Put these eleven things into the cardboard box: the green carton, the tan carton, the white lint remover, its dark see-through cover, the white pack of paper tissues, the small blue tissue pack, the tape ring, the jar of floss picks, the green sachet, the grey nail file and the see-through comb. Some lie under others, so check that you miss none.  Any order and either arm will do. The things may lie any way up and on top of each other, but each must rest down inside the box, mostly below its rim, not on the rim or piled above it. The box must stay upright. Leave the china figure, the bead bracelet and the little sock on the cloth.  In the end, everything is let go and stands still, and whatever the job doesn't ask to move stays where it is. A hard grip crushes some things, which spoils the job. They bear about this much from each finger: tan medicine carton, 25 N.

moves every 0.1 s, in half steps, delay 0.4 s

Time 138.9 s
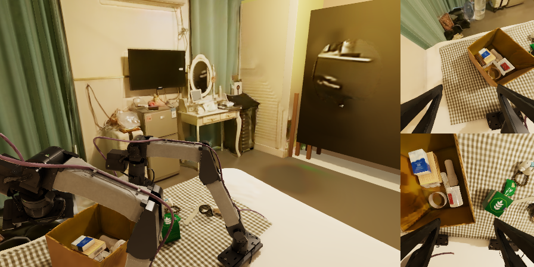C518 R440636447487598512565499576089 L393602386460576551587514548089

R543500531489526500500
R540516528490524499500
R537528525489524497500
R533524518490520499500
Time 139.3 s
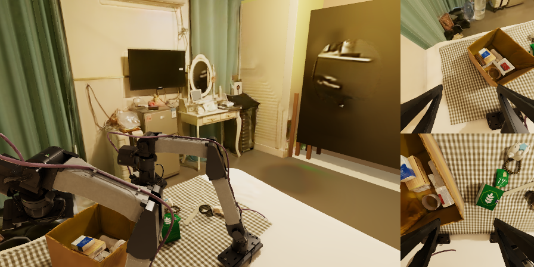C518 R449636454492599509577501563089 L393602386460576551587514548089

R523532519490518502500
R514540517493516504500
R513538513494512506500
R507540515496512510500
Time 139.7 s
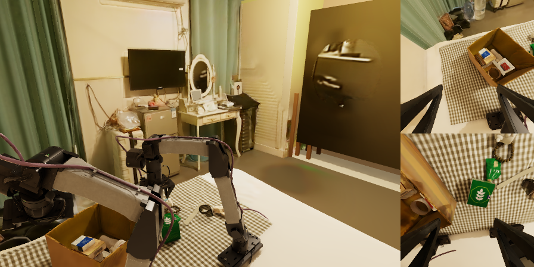C518 R457642460501600505585497552089 L393602386460576551587514548089

R502534513497510514500
R502532513497510514500
R493514510499508516500
R490508510499506516500
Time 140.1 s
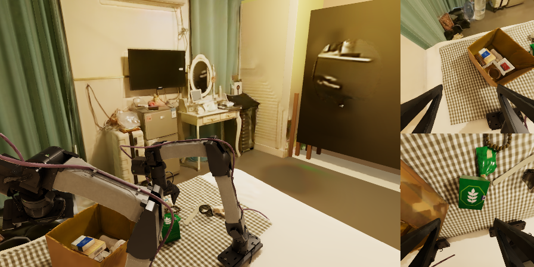C518 R462652463507600502589493545089 L393602386460576551587514548089

R490506507499506516500
R496508507499506516500
R496506507499506513500
R494500506499506513500
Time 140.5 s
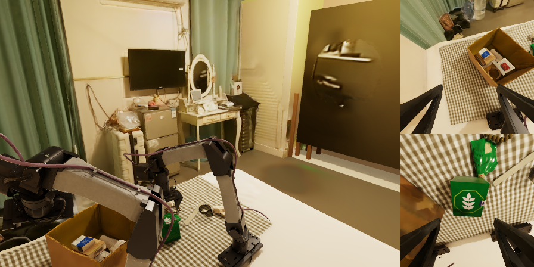C518 R464659465508600500591493542089 L393602386460576551587514548089

R492498506500504514500
R496500504499504513500
R496500504499504513500
R493494504499504513500
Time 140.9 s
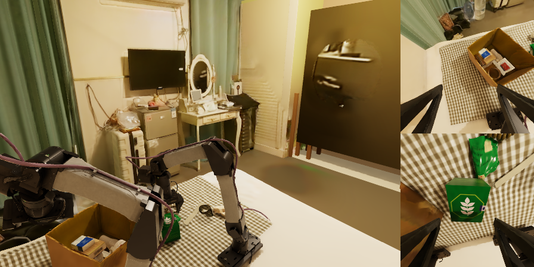C518 R465663466506600500592494539089 L393602386460576551587514548089

R492488503500502511500
R493484502500502511500
R493484502499502510500
R494484500499502510500
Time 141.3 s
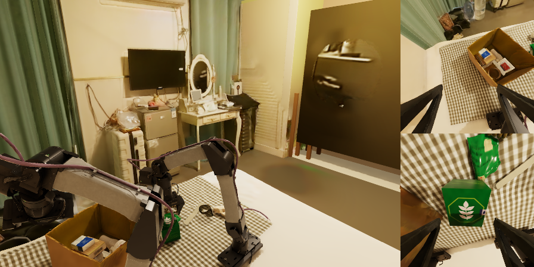C518 R466666466506600499592495538089 L393602386460576551587514548089

R494484500499502510500
R494486500500502508500
R497492500
hold
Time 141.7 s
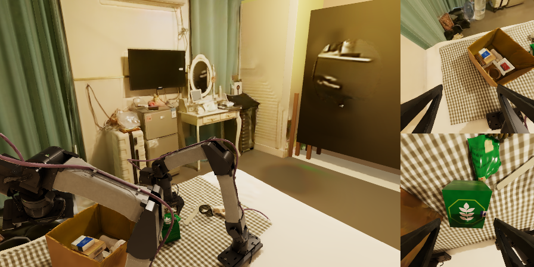C518 R465666466505600499593496538089 L393602386460576551587514548089

hold
hold
hold
hold
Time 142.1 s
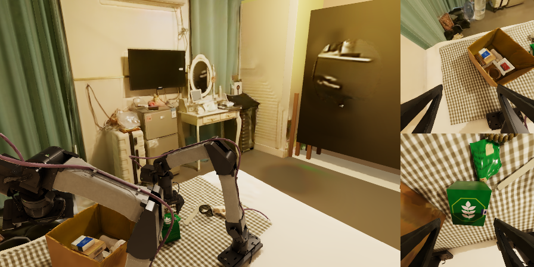C518 R464664467500600500593500537089 L393602386460576551587514548089

R500504500
R501506501500502500500
R501516501500504500500
R501522504500506500500
R500526503
R497528503
R496532501
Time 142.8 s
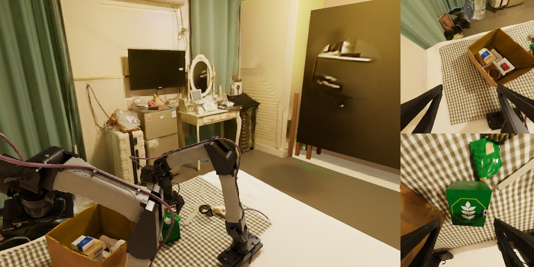C518 R465665467500600499593500536089 L393602386460576551587514548089

R496534501
R493536502
R493536502
R494538503
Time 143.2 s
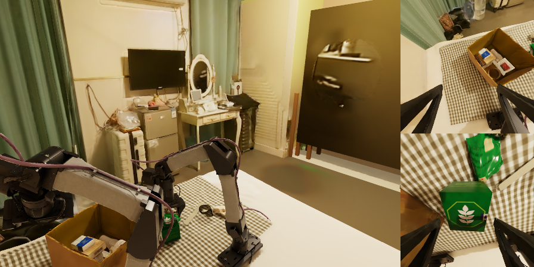C518 R465668467500600499594500534089 L393602386460576551587514548089

R496538501
R497536500
R497534500
R500534500
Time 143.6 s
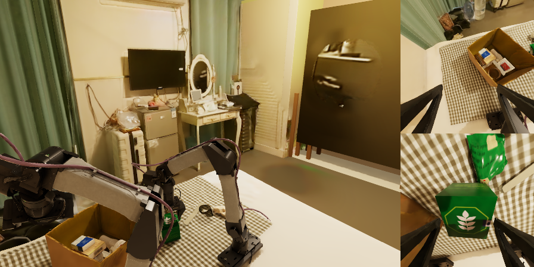C518 R465672467499600500594501534089 L393602386460576551587514548089

R500536500
R500530500
R500524500
R500518500
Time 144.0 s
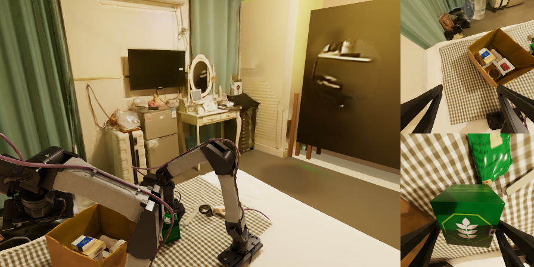C518 R465675467498600500594502534089 L393602386460576551587514548089

R501518499
R501516499497500494500
R503516497497500494500
R503514497
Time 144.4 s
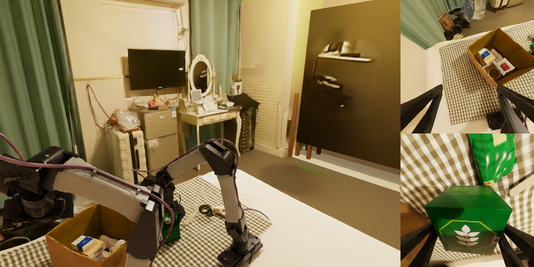C518 R465677467498600500594502534089 L393602386460576551587514548089

R500506500
hold
hold
hold
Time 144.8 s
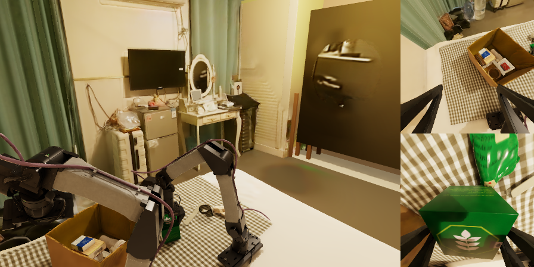C518 R465679467500600499594501534089 L393602386460576551587514548089

R499498501500500500495
R499498501500500500495
R499498501500500500490
R499498501500500500490
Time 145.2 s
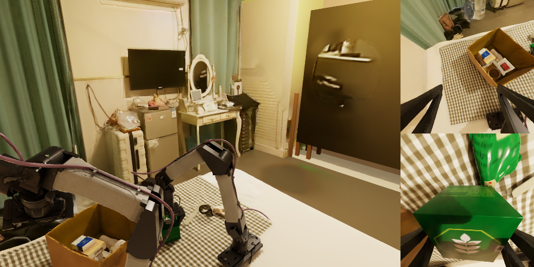C518 R465679467501600499594500534089 L393602386460576551587514548089

R499498501500500500490
R499498501501500501490
R499498501501500501490
R499498501500500500490
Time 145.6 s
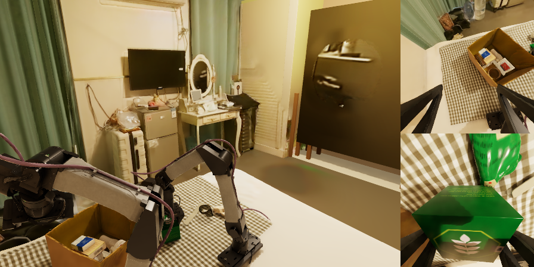C518 R465680467501600499594500534079 L393602386460576551587514548089

R499498501500500500495
R499498501501500501495
R500498500501500501495
R500498500500500500505
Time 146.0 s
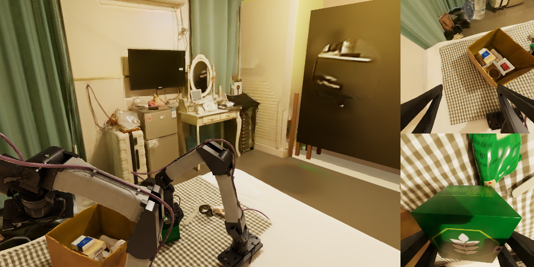C518 R465680467501600499594500534076 L393602386460576551587514548089

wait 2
R500492500
R500486500
R500470500
R500456500
R501434499
R506416497
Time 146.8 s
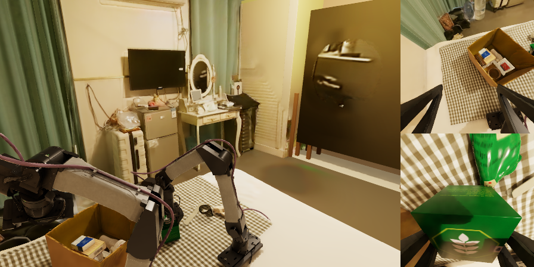C518 R465679467501600499594500534076 L393602386460576551587514548089

R508402497
R513396496
R517396494
R521400493
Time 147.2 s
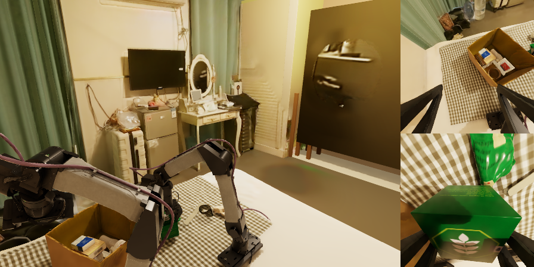C518 R464674467501600499594500534076 L393602386460576551587514548089

R523398491500500497500
R524394490501500501500
R521390487503498508500
R518388484504498513500
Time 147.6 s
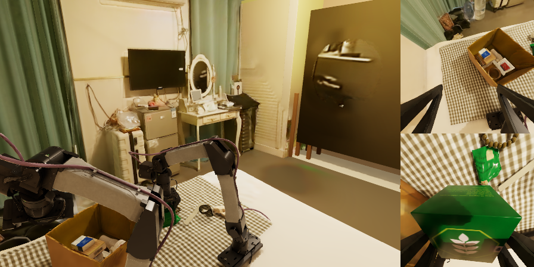C518 R462660468499600500594502534076 L393602386460576551587514548089

R504398473504492518500
R491410461503488520500
R472436442500480517500
R457454430497474514500
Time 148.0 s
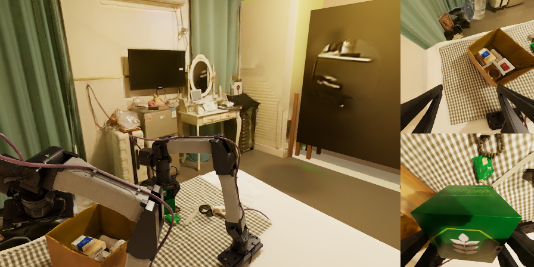C518 R461644468495600501594504534076 L393602386460576551587514548089

R460472441497478511500
R453490443496476507500
R447502440494474503500
R441504437494472503500
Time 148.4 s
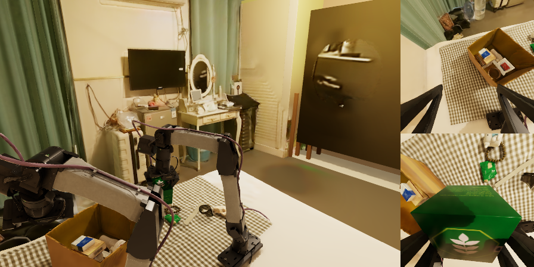C518 R459632463486599503591512540076 L393602386460576551587514548089

R437502430494468506500
R438500432494468509500
R440498433494470509500
R438498432496468510500
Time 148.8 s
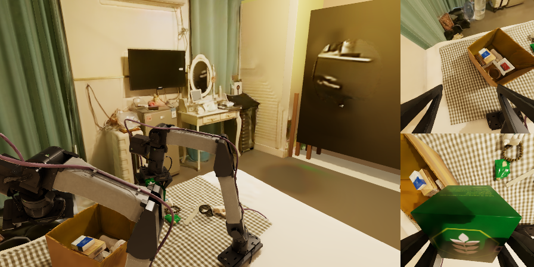C518 R451629454482598500585516550076 L393602386460576551587514548089

R435498429496468513500
R440500433496468513500
R435498432497468517500
R430496432496466521500
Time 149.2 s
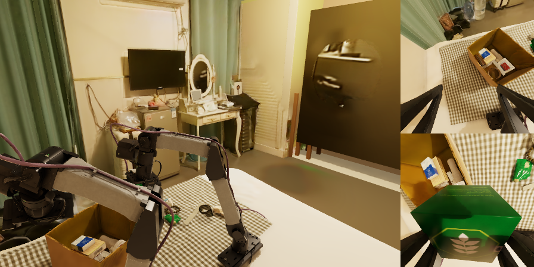C518 R442630444479598495577519561076 L393602386460576551587514548089

R431496433497468523500
R428502430496468524500
R424508429498468525500
R438504446497474523500
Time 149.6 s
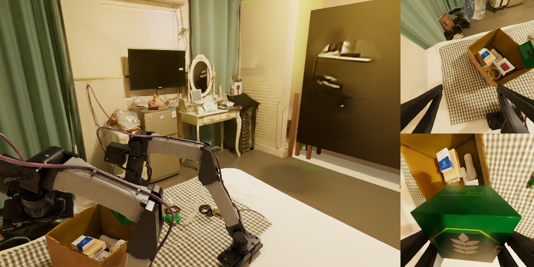C518 R434630435476597490567523571076 L393602386460576551587514548089

R444522451499478516500
R449536458499480510500
R456560465500482500500
R466578469501484493500
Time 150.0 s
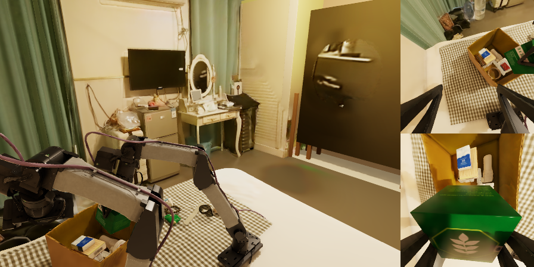C518 R425632426471595486555529579076 L393602386460576551587514548089

R476570476500486492500
R481570482501488490500
R487576485501490487500
R490582485501492484500
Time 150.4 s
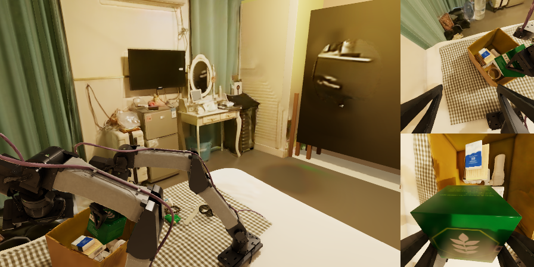C518 R421639421473595484549528582076 L393602386460576551587514548089

R493566485501492487500
R494556486501492490500
R494544486500492494500
R496538487501492496500
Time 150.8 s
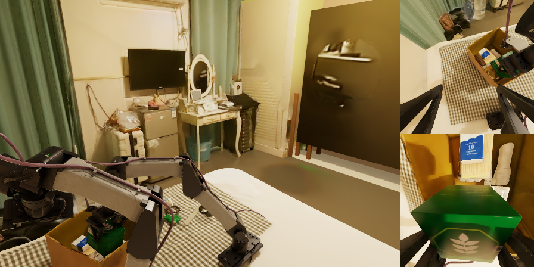C518 R419651421481597485550522584076 L393602386460576551587514548089

R496538487501492496500
R496540487500492494500
R498538487500492494500
R497534489500494494500
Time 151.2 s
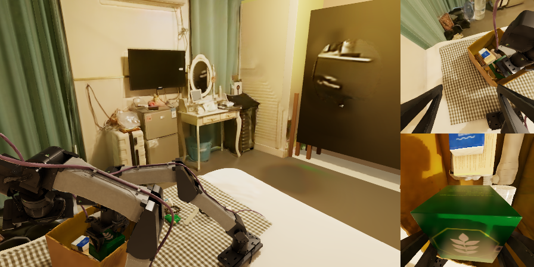C518 R419659420488598486551518584076 L393602386460576551587514548089

R497528489500494497500
R497528489500494497500
R496524487500494497500
R497522489499494499500
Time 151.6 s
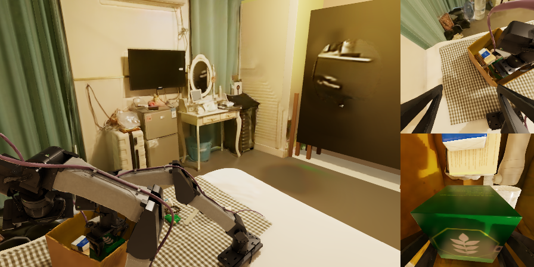C518 R419663420492599486551516585076 L393602386460576551587514548089

R497518489500494500500
R497510489499494501500
R497510489500494500500
R500510489500494500500
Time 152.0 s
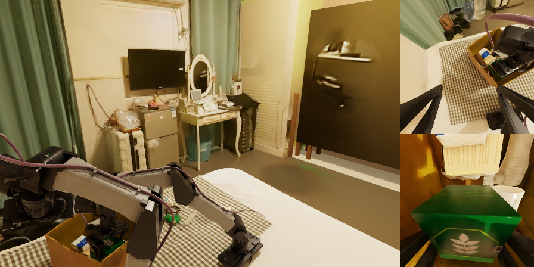C518 R419666420494599487551515585076 L393602386460576551587514548089

R500510489500494500500
R500508489
R501508493
R501508499
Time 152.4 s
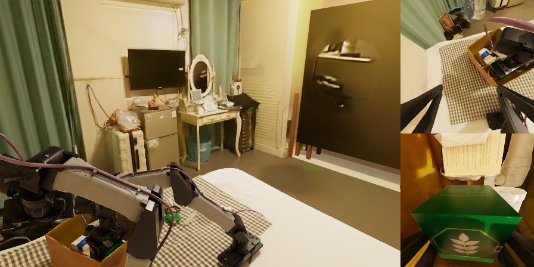C518 R419667420493599486551515585076 L393602386460576551587514548089

R501508501
R501506501
hold
hold
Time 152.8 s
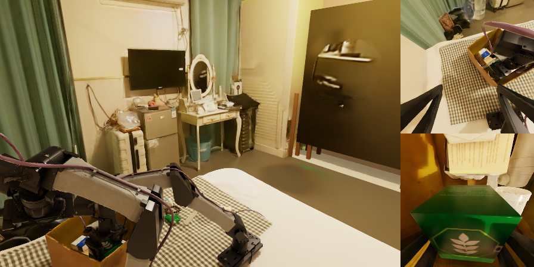C518 R419667419493599486549515586076 L393602386460576551587514548089

hold
R499496501
hold
hold
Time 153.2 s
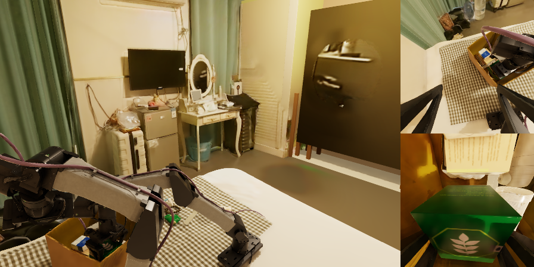C518 R419668419494599486548515586076 L393602386460576551587514548089

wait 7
R497496500
hold
hold
hold
R501502499500500500514
R501502499500500500514
R501502501500500500509
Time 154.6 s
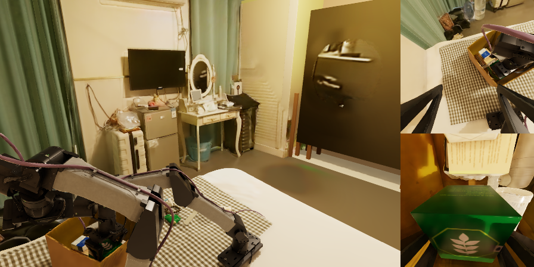C518 R418667419493599486548515586076 L393602386460576551587514548089

hold
R503502500
R504502499
R503492500
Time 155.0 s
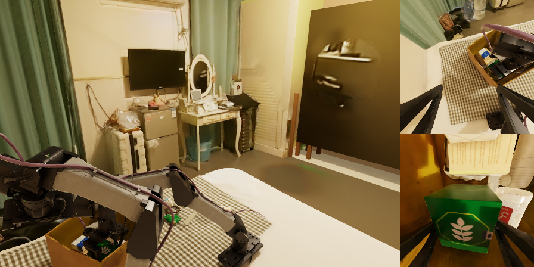C518 R418667419493599486548515586089 L393602386460576551587514548089

R501482499499500501500
R499458499497500509500
R499434499497500514500
R497396500496502524500
R497360500493502533500
R503346508493504535495
R512354517495504531495
R525386535497506520500
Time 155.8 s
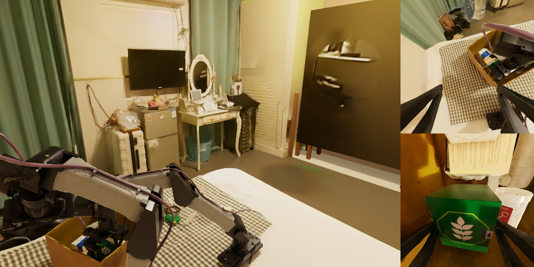C518 R418666418492599486548516586089 L393602386460576551587514548089

R532412553500508508500
R542438569503510500500
R551454577504510493500
R550462563504506493500
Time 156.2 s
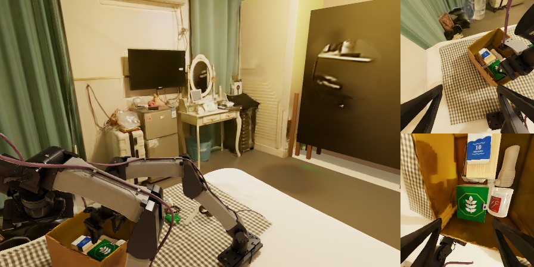C518 R419647419477596484545525586084 L393602386460576551587514548089

R555470564506506491500
R559478566506504491500
R557480567506504491500
R556478574507506496500
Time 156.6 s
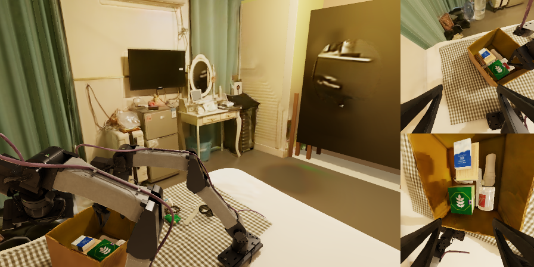C518 R423640430478597486551524583084 L393602386460576551587514548089

R555478576508506497500
R558480573508506497500
R555482576508506497500
R556486577508506497500
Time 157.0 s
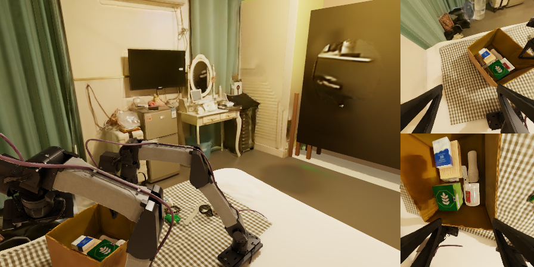C518 R431639440484598488556519580084 L393602386460576551587514548089

R555492576507504496500
R553502571507504493500
R550512569507504493500
R547516560506502491500
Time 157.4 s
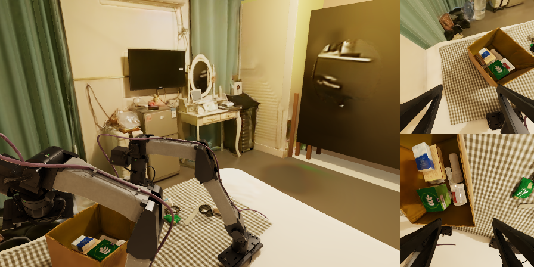C518 R439639452487599491561515578084 L393602386460576551587514548089

R543524559506502494500
R538530559506502497500
R532532553506502497500
R528536552506500500500
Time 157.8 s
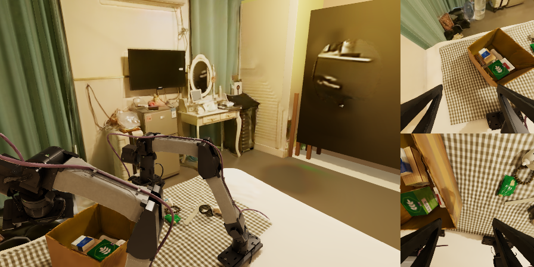C518 R447643463494600493566510575084 L393602386460576551587514548089

R523540553507500501500
R522540546507500504500
R520540551509502506500
R521540553510502507500
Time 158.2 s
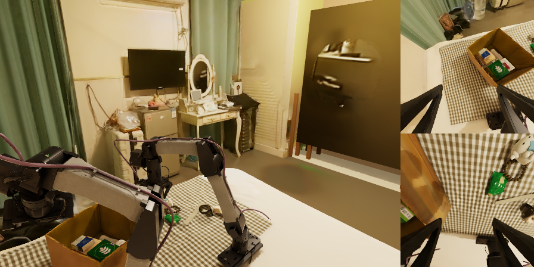C518 R454650472500600493569505572084 L393602386460576551587514548089

R516534552511502508500
R516536555511502508500
R515536554510502510500
R516536552510502510500
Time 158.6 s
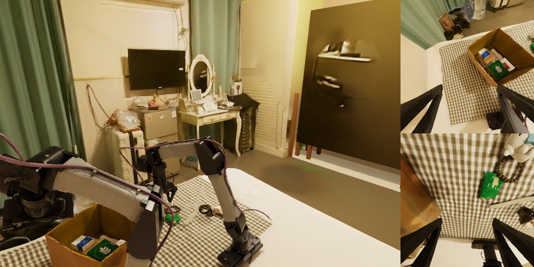C518 R459660478503600493570503571084 L393602386460576551587514548089

R509522539510500507500
R505516535510500507500
R502514533509498506500
R509520528506500503500
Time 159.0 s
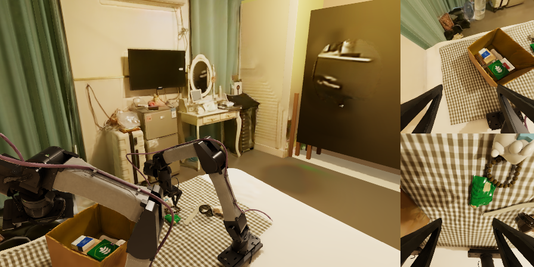C518 R463669485503600494573502569084 L393602386460576551587514548089

R510520527
R509520523
R507518518
R509520517
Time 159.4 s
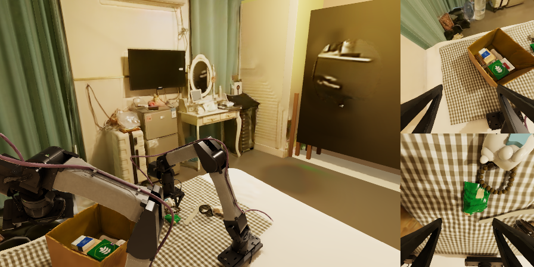C518 R465673490501600497573502568084 L393602386460576551587514548089

R510522515501500499500
R513524515
R510522513
R507518510
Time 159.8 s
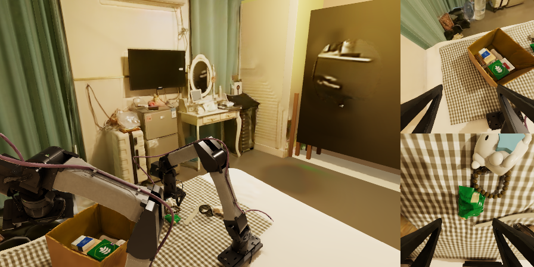C518 R466675492499600498574502568084 L393602386460576551587514548089

R504512507
R506510506
R507510504
R507510504
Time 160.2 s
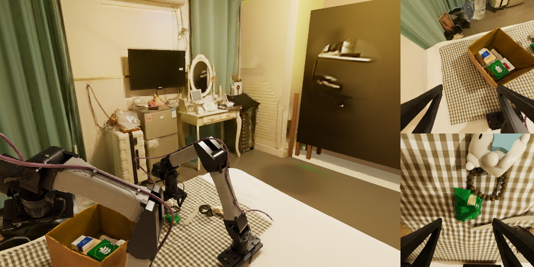C518 R467677494499600498574502567084 L393602386460576551587514548089

R506508503
R504506501
hold
hold
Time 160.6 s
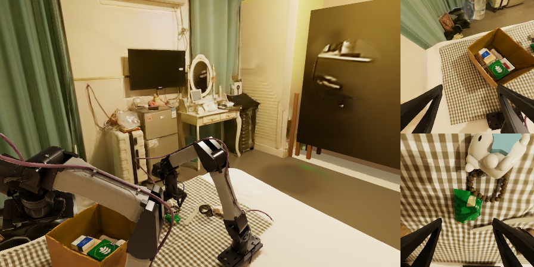C518 R467678494499600499574502568084 L393602386460576551587514548089

hold
hold
hold
R500506497500502500500
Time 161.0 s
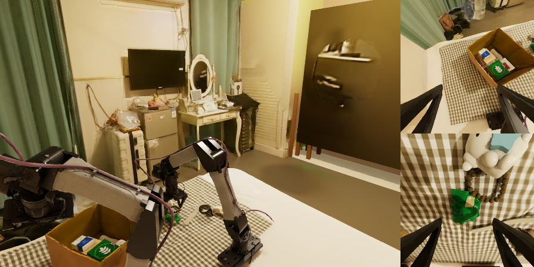C518 R468679495500600499574501568084 L393602386460576551587514548089

R500510497500504500500
R500510497
R499512496
R499514496501506501500
R499514496500508500500
R496514496501508501500
R493514499501506501500
R494516497
